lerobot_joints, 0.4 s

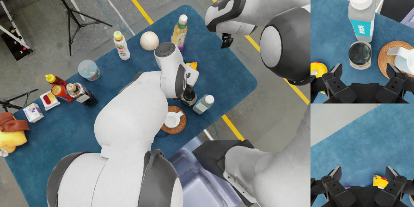R joints -15 40 -15 -114 18 152 29, 505 -565 180, -1 -2 -100, -89 46 0, 85. L joints -26 52 -23 -98 -3 141 69, 396 -257 163, -30 -19 -93, -46 88 -3, 85. Camera 276 -6 985, 17 -12 -98, -57 -82 0
{"right_j1.pos": -15.0, "right_j2.pos": 39.7, "right_j3.pos": -15.4, "right_j4.pos": -114.4, "right_j5.pos": 18.5, "right_j6.pos": 151.8, "right_j7.pos": 29.1, "right_grip.pos": 100, "left_j1.pos": -25.5, "left_j2.pos": 52.0, "left_j3.pos": -23.3, "left_j4.pos": -97.8, "left_j5.pos": -3.4, "left_j6.pos": 141.2, "left_j7.pos": 68.9, "left_grip.pos": 100}

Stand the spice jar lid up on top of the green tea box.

{"right_j1.pos": -15.0, "right_j2.pos": 39.7, "right_j3.pos": -15.4, "right_j4.pos": -114.4, "right_j5.pos": 18.5, "right_j6.pos": 151.8, "right_j7.pos": 29.1, "right_grip.pos": 100, "left_j1.pos": -28.4, "left_j2.pos": 54.7, "left_j3.pos": -21.5, "left_j4.pos": -92.9, "left_j5.pos": -2.0, "left_j6.pos": 138.3, "left_j7.pos": 66.3, "left_grip.pos": 100}
